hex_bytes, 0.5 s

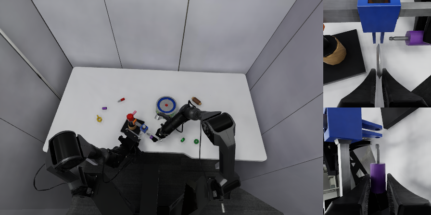R -12 879 312, -69 58 -42, 33 78 54, 20. L -106 892 305, 37 70 60, 82 6 -57, 6. Camera 936, 2 87 49, 100 -2 0

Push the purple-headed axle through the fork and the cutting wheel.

8037FC7FD800800800FFF873806873800800800FFF
